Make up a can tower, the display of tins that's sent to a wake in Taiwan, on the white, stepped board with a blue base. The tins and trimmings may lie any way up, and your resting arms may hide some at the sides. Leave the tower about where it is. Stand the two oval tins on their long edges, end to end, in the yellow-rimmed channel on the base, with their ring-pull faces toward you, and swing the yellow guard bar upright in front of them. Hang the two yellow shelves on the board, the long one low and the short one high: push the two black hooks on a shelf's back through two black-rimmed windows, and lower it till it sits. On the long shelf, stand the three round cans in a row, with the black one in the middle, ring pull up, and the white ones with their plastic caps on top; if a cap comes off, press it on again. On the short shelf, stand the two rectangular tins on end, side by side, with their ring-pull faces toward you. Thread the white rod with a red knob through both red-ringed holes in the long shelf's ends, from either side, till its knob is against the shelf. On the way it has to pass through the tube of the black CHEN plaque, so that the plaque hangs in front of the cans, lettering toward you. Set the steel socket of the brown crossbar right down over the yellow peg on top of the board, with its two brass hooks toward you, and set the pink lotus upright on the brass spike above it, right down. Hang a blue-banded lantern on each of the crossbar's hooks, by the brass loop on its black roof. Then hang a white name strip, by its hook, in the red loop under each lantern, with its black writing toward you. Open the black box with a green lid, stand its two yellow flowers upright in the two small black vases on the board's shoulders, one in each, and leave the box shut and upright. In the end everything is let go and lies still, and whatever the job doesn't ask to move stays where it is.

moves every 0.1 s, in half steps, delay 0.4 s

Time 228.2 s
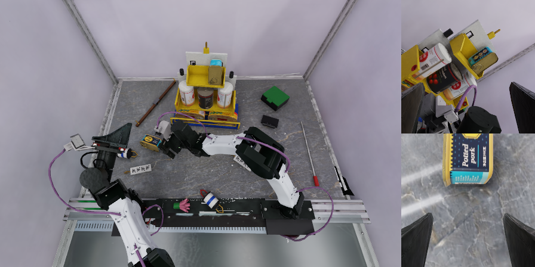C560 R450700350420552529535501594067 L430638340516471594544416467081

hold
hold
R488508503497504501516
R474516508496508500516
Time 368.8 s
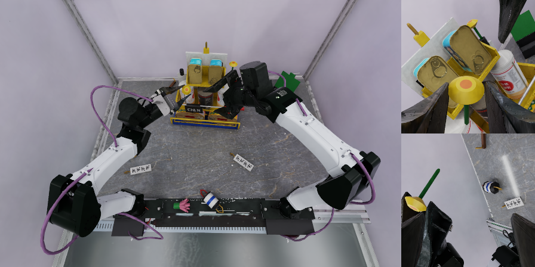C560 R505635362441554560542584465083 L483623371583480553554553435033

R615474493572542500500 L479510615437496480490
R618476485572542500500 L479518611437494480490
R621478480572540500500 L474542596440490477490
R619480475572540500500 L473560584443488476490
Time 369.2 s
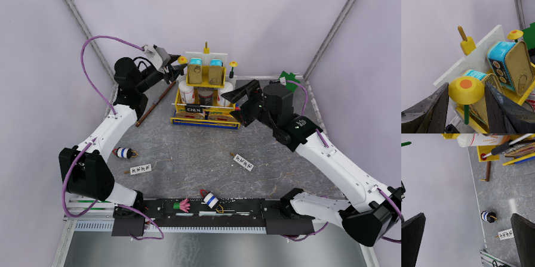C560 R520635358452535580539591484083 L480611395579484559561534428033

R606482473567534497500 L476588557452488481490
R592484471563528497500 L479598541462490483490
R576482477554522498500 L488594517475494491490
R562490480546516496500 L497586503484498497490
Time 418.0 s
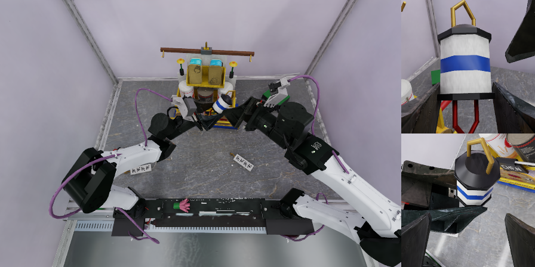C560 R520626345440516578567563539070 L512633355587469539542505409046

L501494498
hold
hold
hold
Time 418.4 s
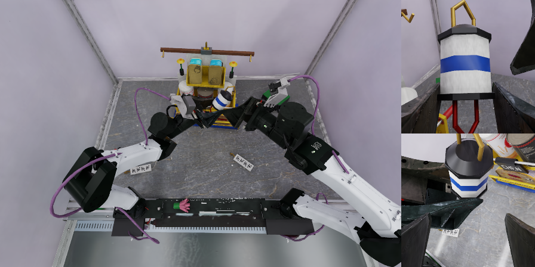C560 R520626345440516578567563539070 L512630356585465540544506411046

hold
R486488516505500504507
R473476530509502509507
R464478545509500509506
R462478551510500507500
R468476551510500507500
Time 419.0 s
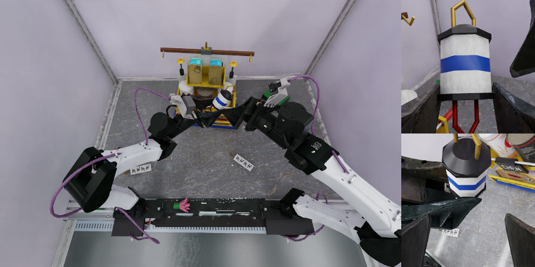C560 R520626345440516578567563539071 L512629356585464540544506411046

R471470550510500507500
R474482539506500505500
R477496531502500501500
R488496521
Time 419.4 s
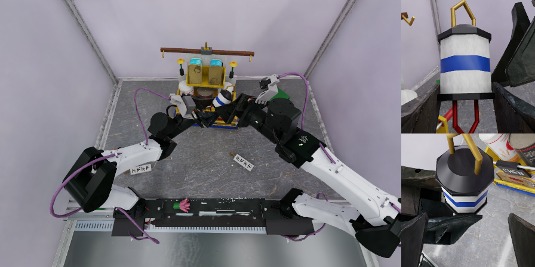C560 R514629351440516578567563539077 L512629356585464540544506411046

R496486514
R502482510
R503482508
R503482508
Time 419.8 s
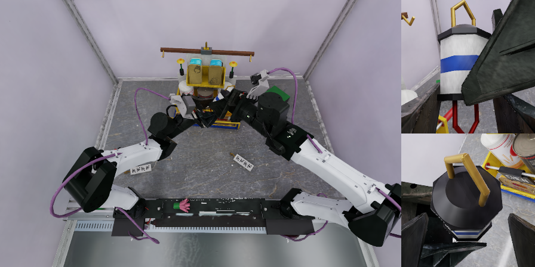C560 R509630355439517577567563539077 L512629356585464540544506411046

R501482507
R501484507
R502488505
R502496505
R503498503
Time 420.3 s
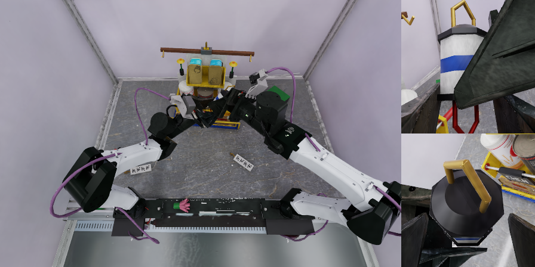C560 R509630356439517577567563539077 L512630356585464540544506411046

hold
hold
R500500500500500500460
R500500500500500500460
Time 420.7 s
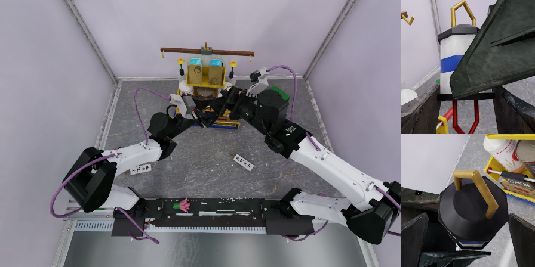C560 R509628357439515578567563540077 L512630356585464540544506411046

R500500500500500500460
R498498499499500502460
R498498499499500502460
R498498499499500502460
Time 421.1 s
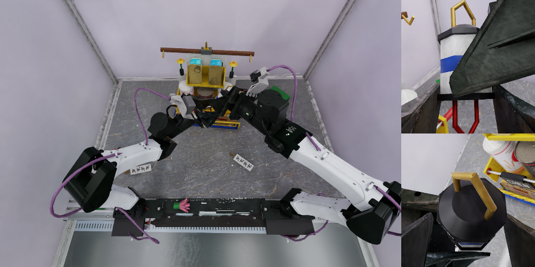C560 R509629357439515578567563540057 L512629356585464540544506411046

hold
hold
hold
hold
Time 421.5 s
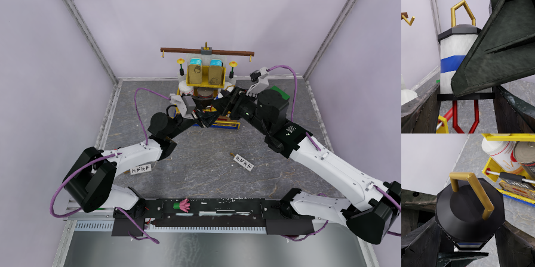C560 R509629357439515578567562540047 L512629356585464540544506411046

L500502500498500499524
L500502500498500499524
L500500500500500500523
hold
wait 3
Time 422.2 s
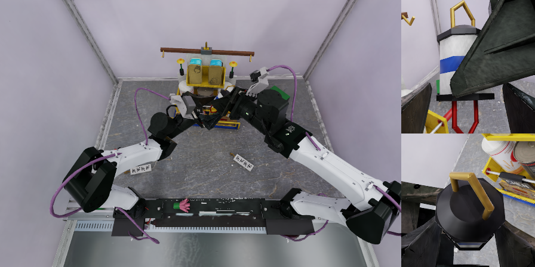C560 R509629357439516578567563540047 L512629356585464540544506411068

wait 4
L483508488495504502514
L467516476489506504514
R500500496501498498490 L439510466486502498511
R498504495499496497490 L416508462484498493500
R507514499498488486490 L389498474474482471500
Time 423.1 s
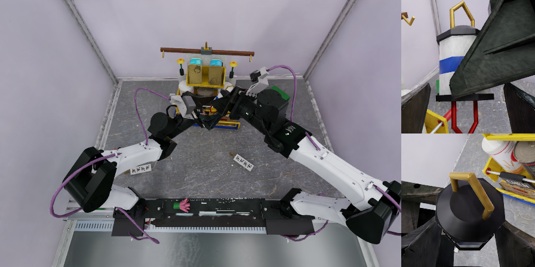C560 R509629357439516578567563539047 L512629356585464540544506411071

R516526503495480476490 L372490482465472451500
R538536513494474464490 L369502489456466443500
R555550518492470455490 L367508497454464437500
R576560526490464445490 L374528511450464440500
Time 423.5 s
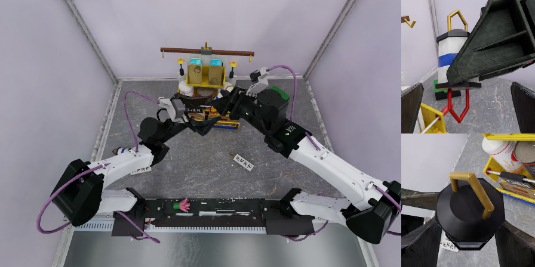C560 R509629357439515578567563540047 L504626350584462540544503410083

R592560530489458440490 L380550523444466444500
R600554547490460439490 L385564532441466445500
R596554559489462440490 L387570532441466445500
R571556562490468449490 L390578534441466447500
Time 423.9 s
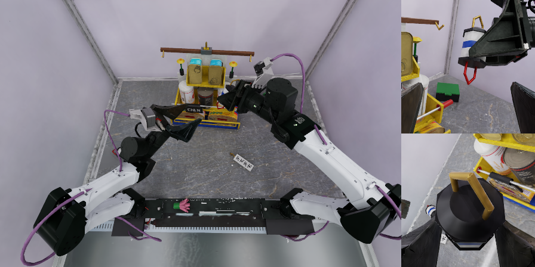C560 R516627361436522573570555545047 L486624345567452557553478418083

R549558562488474458490 L392584535440468449500
R527558547488480468490 L400584532444470453500
R514546541490484478490 L406584528447472457500
R510538537492492488490 L425568521457478463500
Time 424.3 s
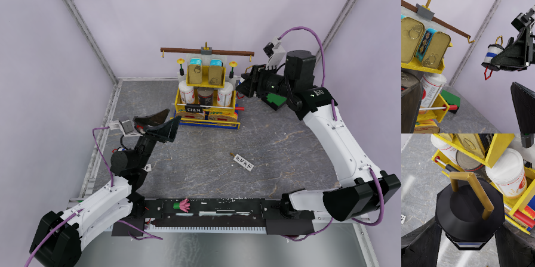C560 R533628375436538567577536553047 L469627346542450576555447435083

R508532536494496495490 L435548517466482469500
R505528522495498498490 L457540513474488480500
R504524511494498499490 L470528508483492488500
R502518501 L483520508489494495500
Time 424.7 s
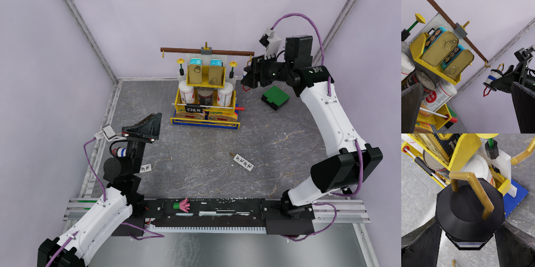C560 R537632386438547563578525558047 L454630347519456588546425452083

R503514499 L490518508492496499500
R503514499 L491516509492496499500
R503514499 L492514507494496499500
R501514498 L492512507495496498500
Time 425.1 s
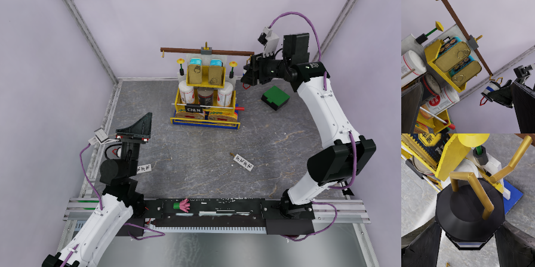C560 R538634390439549562578525557047 L447632347510461592540417461083

R499514497 L492510507
R499514497 L494508508
R499512497 L497508507
R501510498 L499508506
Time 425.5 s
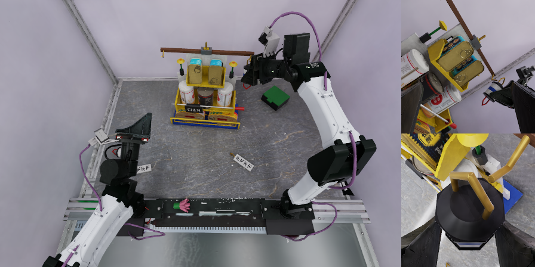C560 R538634390439549562578525558047 L447633347509463592540416463083

R501508498 L501506503
R501508498
R502508496
R502506496
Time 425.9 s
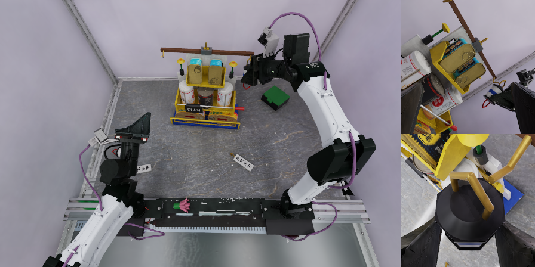C560 R538634390438549561577525558047 L446634347507464593540416464083

R502506496
R502506496
R502506496
R502504496
R501502498
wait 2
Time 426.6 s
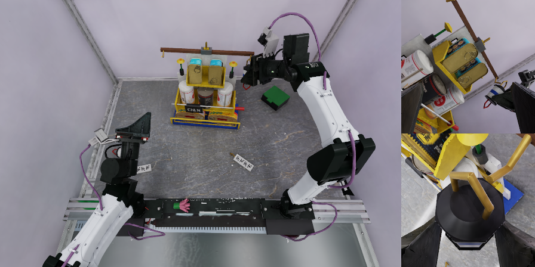C560 R538635390438549561577525558047 L446634348507465593540415465083

hold
R501498512503500499490
R503500523504500500490
R503502532507500499490
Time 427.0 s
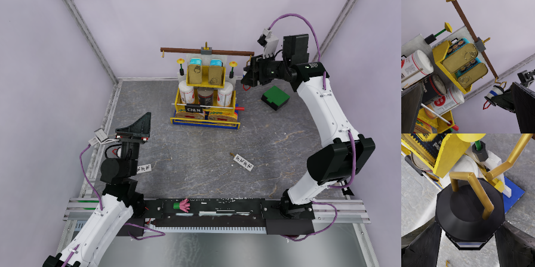C560 R538636390438550561577526558047 L446634348507465593540415465083

R504500539507500499490
R502502538511500500490
R501502538513498499490
R502502540518500499490
R500504544518500499490
R502492545532502497490
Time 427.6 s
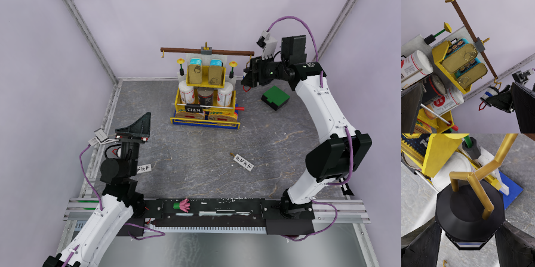C560 R539639392439552560578526557047 L446634348507464593540415465083

R505474548548506495490
R504472544555506494490
R503458537560506494490
R502470525548502495490
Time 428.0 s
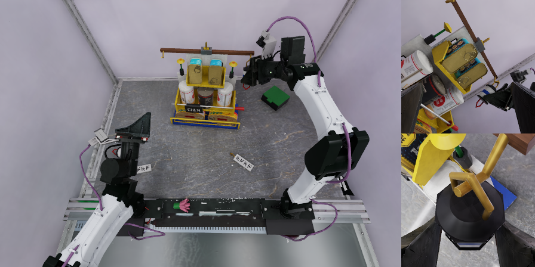C560 R539641396439549562578523559047 L446634348507464593540415465083

R504484520538502498490
R504484515528502497490
R503484508519504497490
R503484503510504498490
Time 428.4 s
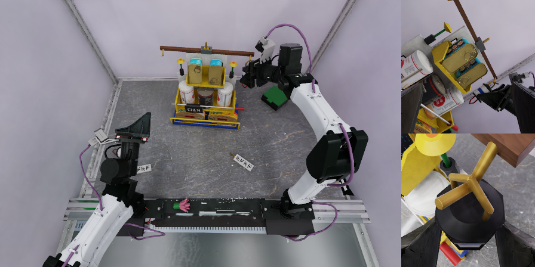C560 R539644401438539569577512562047 L446634348507464593540415465083

R504484502507504499490
R502484501507504499490
R502486501507504499490
R502484501507504499490
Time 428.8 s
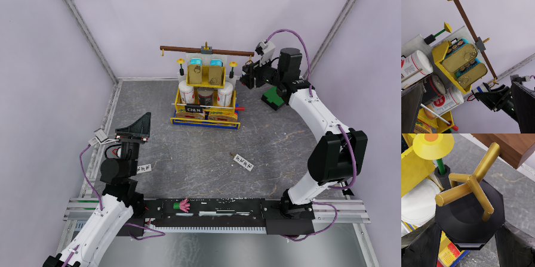C560 R539644403438531572577505564047 L446634348507464593540415465083

R503486499505504498490
R504486500
R503490499
R500496500
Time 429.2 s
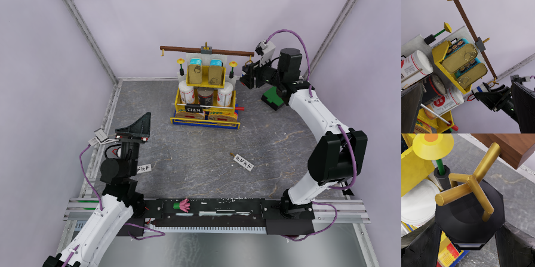C560 R539644403438531572577504564047 L446634348507464593540415465083

R496498498
R495498498
R495500498
R495500498
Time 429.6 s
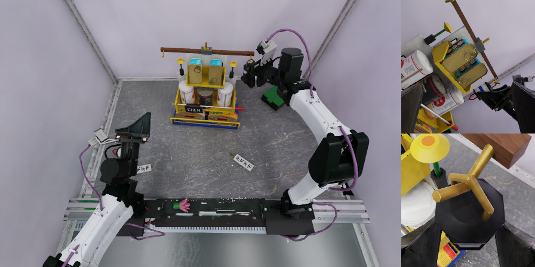C560 R541642403441530575579502562047 L446634348507464593540415465083

R496500498
R496498498
hold
R496502498499498502524 L499506502498500504474
R499502497498498499524 L501510503498500505474
R512502473493496501523 L499524508490496522481
R526500448487494501500 L497534512484492541500
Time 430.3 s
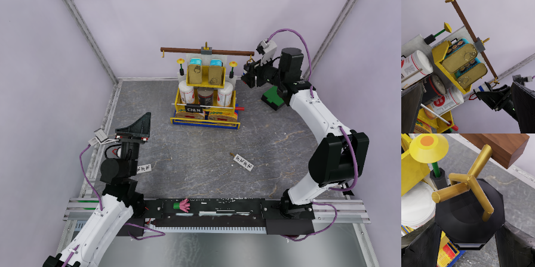C560 R541642403441530575579502562047 L446634348507464593540415465083

R537486431483494499500 L491546516477488556500
R545472424481494498500 L485542515475486565500
R544484427470496493500 L479538517472486571500
R534502430461496489500 L475540517470488576500
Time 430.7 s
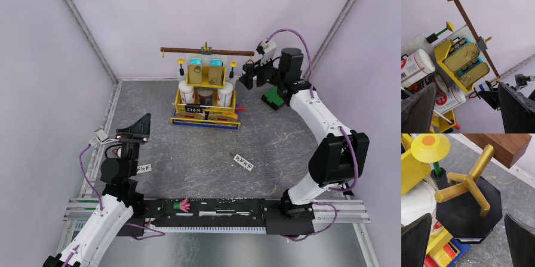C560 R541642402440530574578502562069 L446636348507467594542416467058

R521518424455496482500 L469544515469490578500
R517536413452498476500 L467546516467492579500
R512568389443498470500 L464546512467494579500
R507584372439500464500 L463538510467498577500
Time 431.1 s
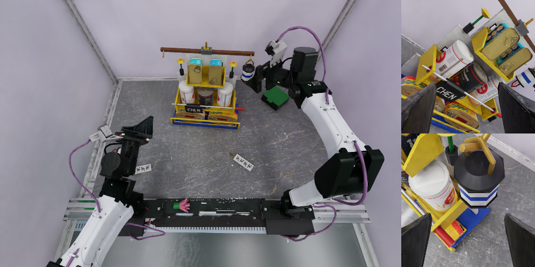C560 R546637392440536572578504563069 L443643350507482598565427481058

R493600359444496459500 L460534506467502577500
R487606358447494457500 L456530504466504575500
R485624362449496457500 L455528502466508575500
R487634369447500457500 L456528500465510574500
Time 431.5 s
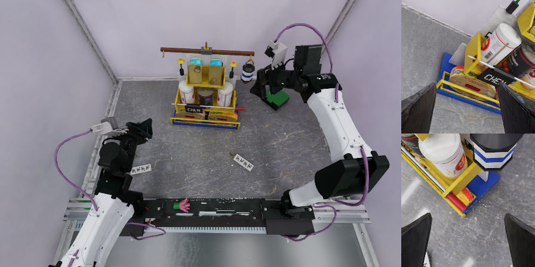C560 R548640381444555562578508562069 L438650352505501600587451496058

R486648380449500453500 L454526499465514572500
R488652389450498449500 L452524498464516571500
R492650400454494446500 L451522498463520569500
R499648410457490444500 L451520496463522569500
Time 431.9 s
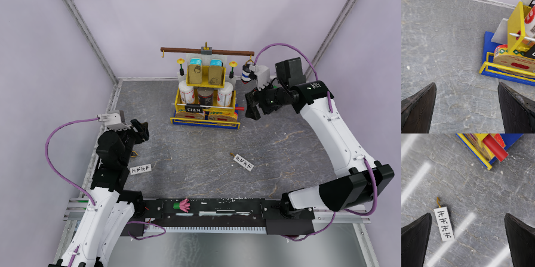C560 R543652360453576545575507566069 L431656353501520598598482503058

R509638432461484445500 L452518494462528566500
R517626446465480447500 L452516494461530563500
R523600469472484455500 L450514493460534561500
R522582481476486461500 L452514494460536559500
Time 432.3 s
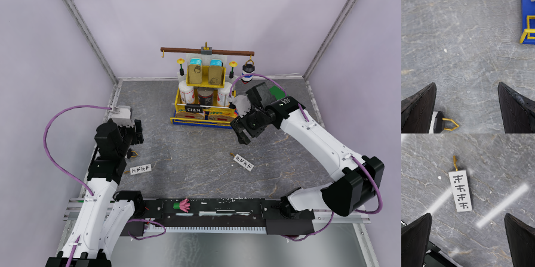C560 R537672343469592525570504571069 L424662353497539592599514498058

R515568491485492476500 L456516491458540555500
R508562497491498487500 L457516489457542553500
R507544499494500493500 L459512493456546550500
R506532496494500495500 L460514491455548546500
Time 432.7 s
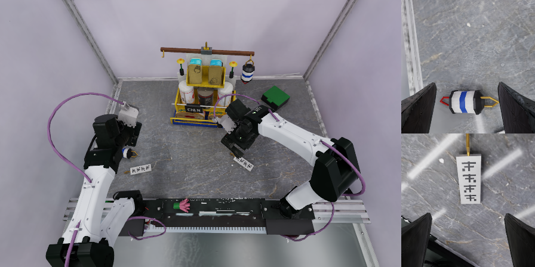C560 R536688336487599510563501578069 L417667352493557582590539481058

R509524495494500495500 L463518490454550543500
R510522492493502492500 L464520488454552539500
R514522489491502491500 L466520487452556533500
R515520487489502491500 L466520487451556531500
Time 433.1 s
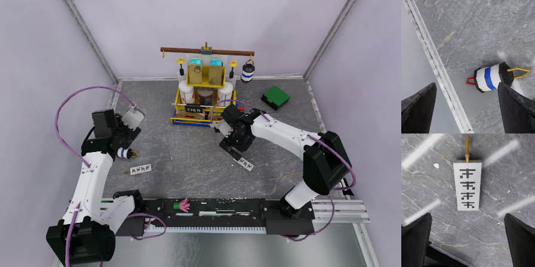C560 R536694337491599508561499579069 L410671350490573568574551456058

R515520487489502491500 L472522485452560524500
R514516489491502491500 L479526484452562520500
R511508490494502495500 L482528481451562515500
R510500493 L488528483451564511500
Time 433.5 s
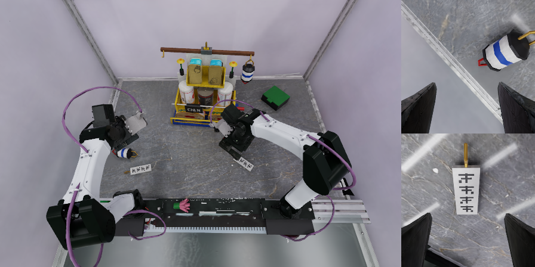C560 R535694337490599509561499580069 L405676349489585551552548429058

R506498496 L492530483453564503500
R503498499 L496532480452564498500
L500532480457558494500
L506532481460554491500
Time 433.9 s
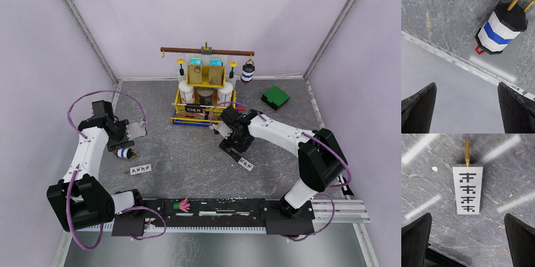C560 R537697336494600505561500580070 L401681347492595532526533409058

L508528488470544489500
L508526493476536489500
L503530493484520491500
L502536490489506495500
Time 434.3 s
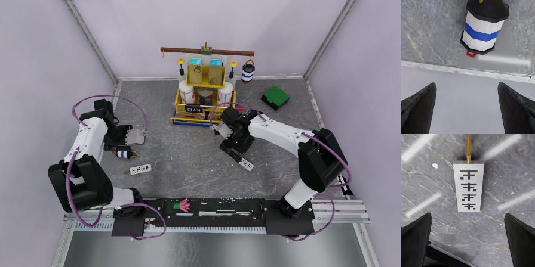C560 R537697335494600504561500580070 L400687346496599512500512401058

L502528490493500497500
L502522490495500498500
L502514490495500498500
L502510490495500498500
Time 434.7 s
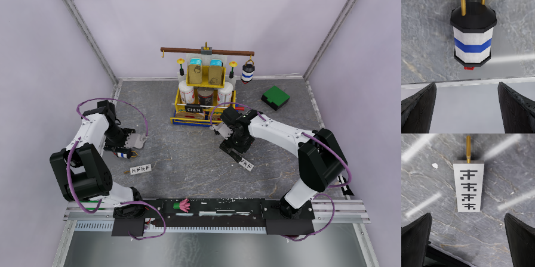C560 R537697335494600504561500580070 L400692345499600502486502401058

L501510487493500497500
L502510486493500497500
L502508486493500497500
L504506486493500497500
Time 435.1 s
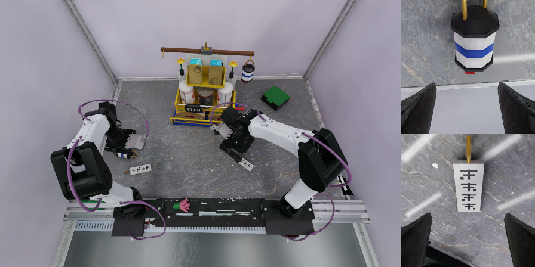C560 R537697335494600504561500580070 L400694346499600503485503401058

L502504490
L502502490
L501500494
hold
